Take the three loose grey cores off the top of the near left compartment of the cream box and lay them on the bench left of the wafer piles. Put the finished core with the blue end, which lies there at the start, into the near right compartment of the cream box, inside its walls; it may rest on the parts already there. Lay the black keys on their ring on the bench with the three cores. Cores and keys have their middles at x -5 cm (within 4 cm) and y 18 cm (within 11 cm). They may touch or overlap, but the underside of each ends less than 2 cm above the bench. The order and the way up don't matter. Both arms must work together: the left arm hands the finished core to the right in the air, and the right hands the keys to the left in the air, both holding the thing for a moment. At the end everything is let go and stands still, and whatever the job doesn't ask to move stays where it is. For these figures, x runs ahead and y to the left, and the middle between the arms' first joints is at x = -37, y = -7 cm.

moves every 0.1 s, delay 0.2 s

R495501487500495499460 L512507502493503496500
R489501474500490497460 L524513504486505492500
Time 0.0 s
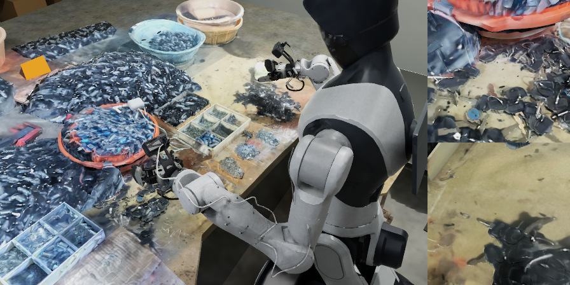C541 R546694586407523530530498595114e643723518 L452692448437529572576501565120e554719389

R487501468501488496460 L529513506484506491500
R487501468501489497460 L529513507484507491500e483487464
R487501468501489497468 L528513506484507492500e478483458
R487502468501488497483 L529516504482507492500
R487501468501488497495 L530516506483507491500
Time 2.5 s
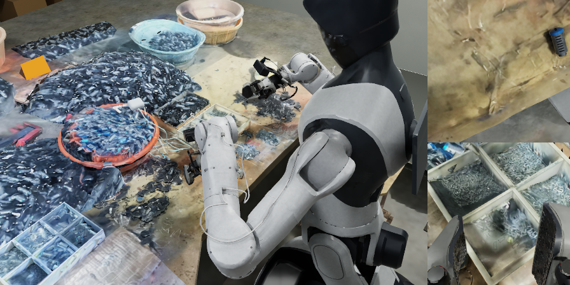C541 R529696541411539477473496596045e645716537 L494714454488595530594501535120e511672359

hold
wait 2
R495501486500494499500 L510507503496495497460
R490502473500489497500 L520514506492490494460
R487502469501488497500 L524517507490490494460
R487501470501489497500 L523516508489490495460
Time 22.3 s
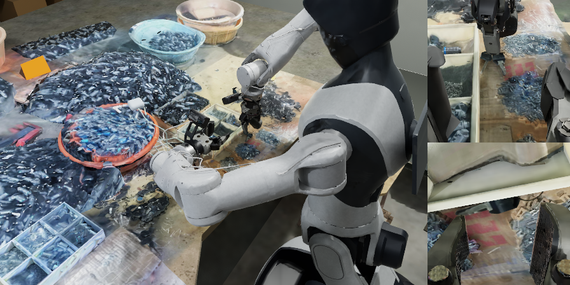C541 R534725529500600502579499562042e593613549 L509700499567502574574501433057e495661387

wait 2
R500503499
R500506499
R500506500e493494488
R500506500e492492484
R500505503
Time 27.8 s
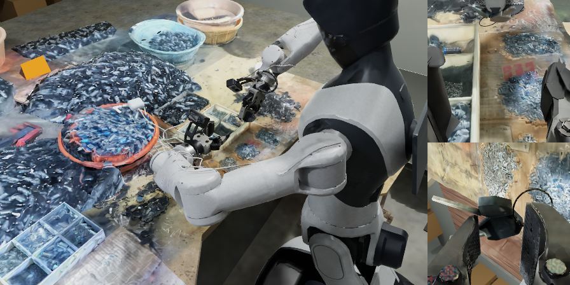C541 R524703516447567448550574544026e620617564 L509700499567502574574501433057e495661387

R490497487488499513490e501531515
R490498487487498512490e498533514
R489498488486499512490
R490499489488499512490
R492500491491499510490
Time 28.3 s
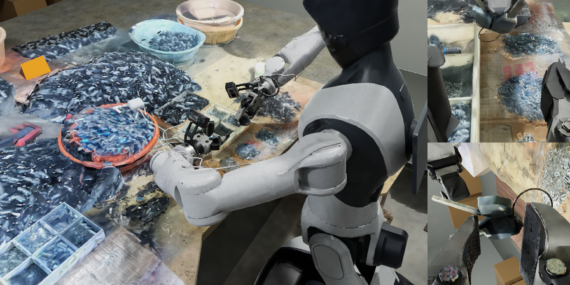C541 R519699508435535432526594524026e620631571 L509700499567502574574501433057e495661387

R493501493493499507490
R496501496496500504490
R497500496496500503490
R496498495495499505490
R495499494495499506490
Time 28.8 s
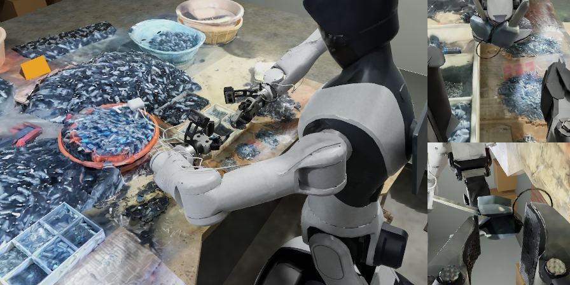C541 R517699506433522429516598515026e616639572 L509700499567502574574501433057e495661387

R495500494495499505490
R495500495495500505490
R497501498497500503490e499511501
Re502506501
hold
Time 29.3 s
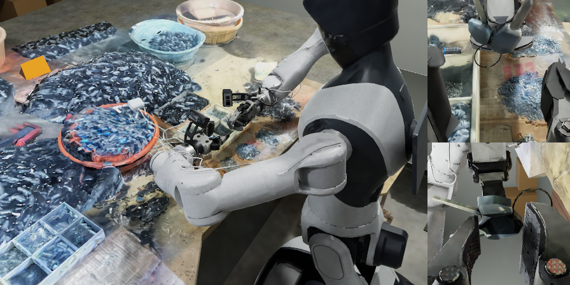C541 R515699503433510427507599507026e613643572 L509700499567502574574501433057e495661387

hold
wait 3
L505500506
L511501512
L515501514
L514501512
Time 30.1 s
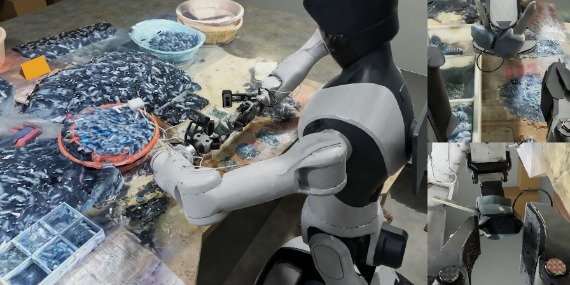C541 R515699503433510427507600507026e613645573 L511700502566502575575501434057e494661389

L510501508
L508501507e497492509
L507501506e497491509
L507501505
L506500505
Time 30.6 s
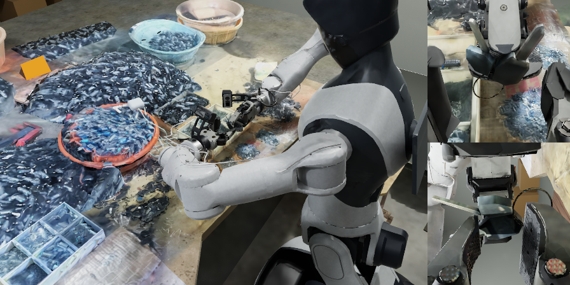C541 R515699503433510427507600507026e613645573 L515700506567502575575501433057e494660392

L506500505
L504500503
L503500503
L504500503e498492506
L503500502500500500460e498492505
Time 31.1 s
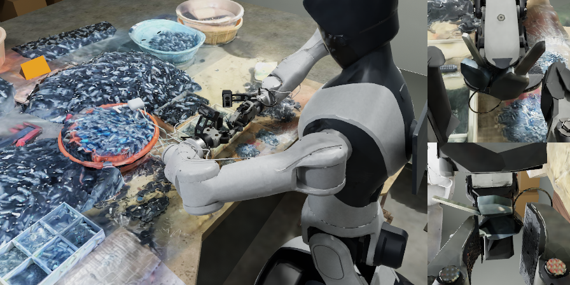C541 R515699503433510427507600507026e613645573 L517700508567502575575501433057e493659394

L502500500500500500460
L501500500500500500460
L501500500500500500460
L501500500500500500460
L501500500500500500460
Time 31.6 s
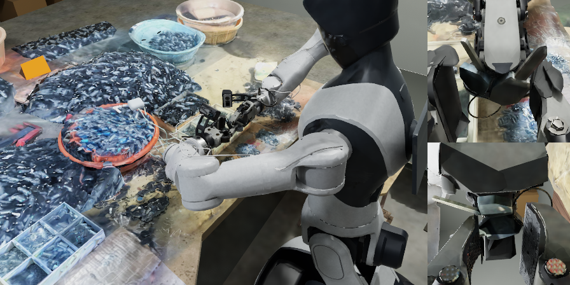C541 R515699503433510427507600507026e613645573 L517700508566502575575501434042e493658395

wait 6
R500499499500500500514
R500499499500500500510
R500500499500500500508
hold
hold
hold
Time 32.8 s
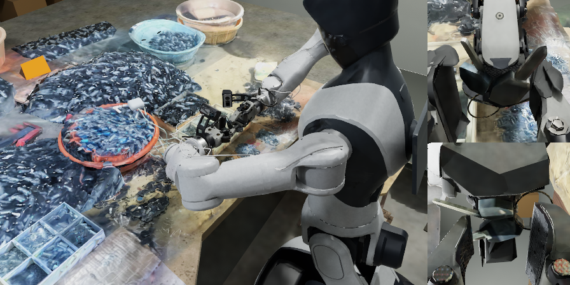C541 R515699503433510427507600507035e615645573 L518700508566502575575501433042e493657394

R510499510
R519497521
R521497527 L494502487494500505490
R520497525 L490505474488499509490
R520497523 L487503469487498511490
R520496524e534507502 L489503469487499511490
R520495524e535509501 L489502469487499511490
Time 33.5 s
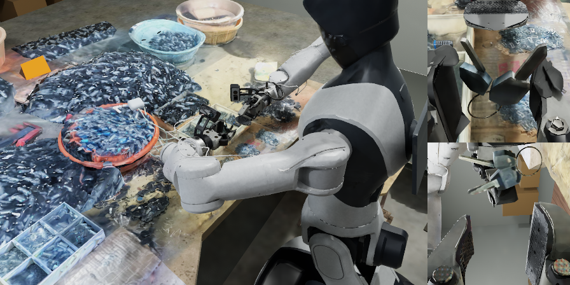C541 R525697514433510426507600507035e626645575 L514703500564520574576500434042e494651387

R519494524 L489502469487499511490
R519494523 L490502469487499511490e510476478
R519495524 L489502470487499510490e511477480
R519495525 L489502469487499511490
R519495525 L489502469487499511490
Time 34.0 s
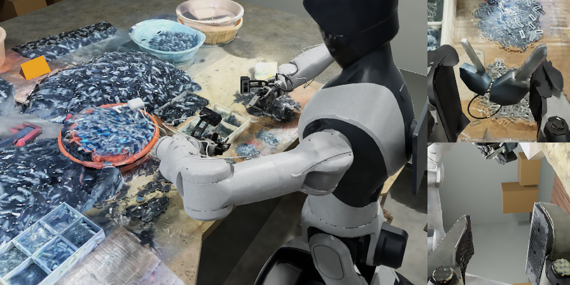C541 R535695525433510426507600507035e641647575 L508707484556550566577498436042e498640374

R511497516 L490503470487499511490
R502499506e508506498 L489504470487499511490
Re504505499 L490505470487499510490
L490507471487499511490
L490510471487499511490
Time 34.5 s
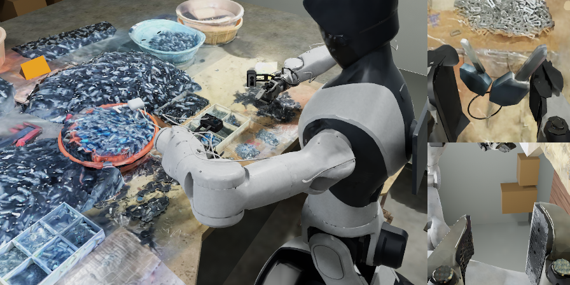C541 R539694532433510427507600507035e648649573 L501711465540577549579497439042e504633366

L490511472487499511490
L491514473487499510490
L492516475487499510490
L492518475487499511490
L493519476486499511490
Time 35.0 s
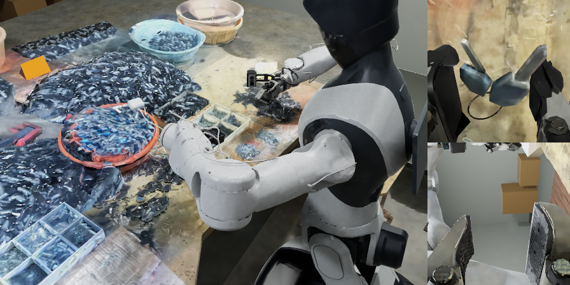C541 R539694532433510427507600507035e649650573 L495718450522594528581498442042e507630364

L494522478486500510490
L495524479486500510490
L495527479486499510490
L496528480486500510490
L499522486491501506490
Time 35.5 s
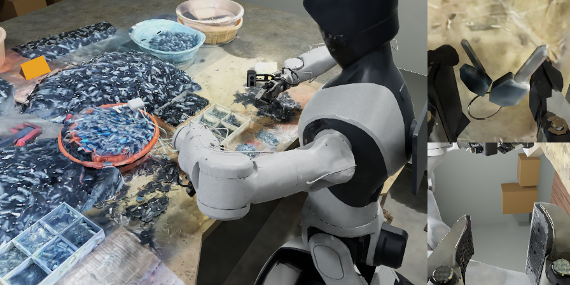C541 R539694532433510427507600507035e649650573 L490730439502600504583501444042e505627368

L502515493497501501490
L501510497
L501507499
L501503500500500499514
L500501500500500499514
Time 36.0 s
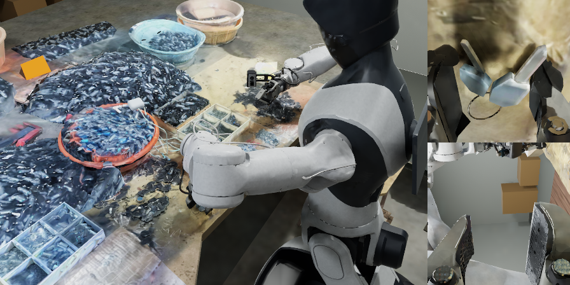C541 R539694532433510427507600507035e649650573 L490735436498600499582500443042e503627372

L500501500500500500512
hold
hold
hold
hold
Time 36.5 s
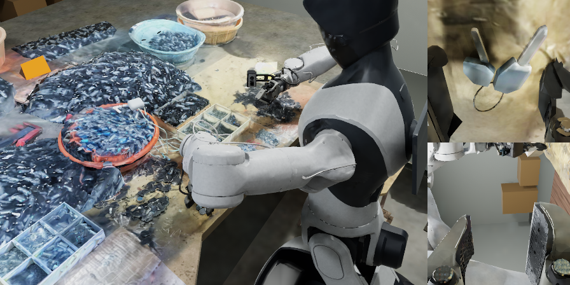C541 R539694532433510427507600507035e649650573 L490735436499600498582500443054e503626371

L501494500
L501487500
L500483502
L499484503
L499486504
L500488504
L500489504e501501497
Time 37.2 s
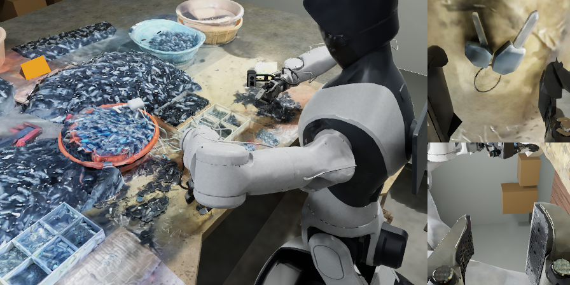C541 R539694532433510427507600507035e649650573 L490729436499600498583500444054e504625370

L500491503e501502497
L500492503
L501492502
L499491503
L500494502
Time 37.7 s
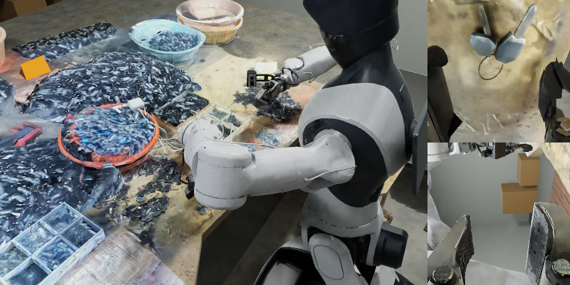C541 R539694532433510427507600507035e649650573 L490725437499600498583500444054e505624370

L499497502
hold
hold
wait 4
L501496514500499501466
L502492527501498501466
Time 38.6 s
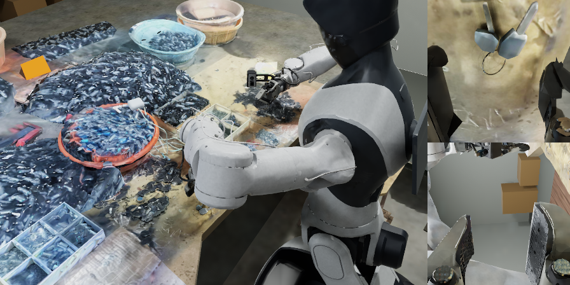C541 R539694532433510427507600507035e649650573 L490724438499600498582500443054e505623372

L502490533501498502478
L502491533501498502495
L502492533501499502500
L502493533501498502500
L502494534501498503500e494499528
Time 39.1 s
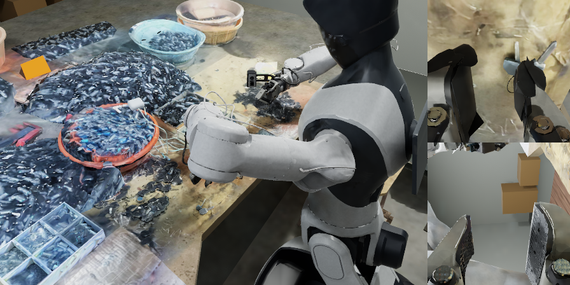C541 R539694532433510427507600507035e649650573 L492719455496600500585504447022e502618385

L502494534501498503500e494502528
L503495534501498501500
L502496534501498502500
L501497534501498503500
L502497534501498502500
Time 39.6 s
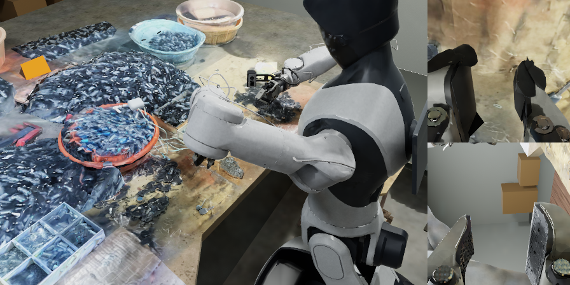C541 R539694532433510427507600507035e649650573 L492716471492600502587508450022e500616399

L502497534501498502500
L502498534501498502500
L503500534501497502500e499511529
L502500534500497502500e500513529
L504501535501498501500
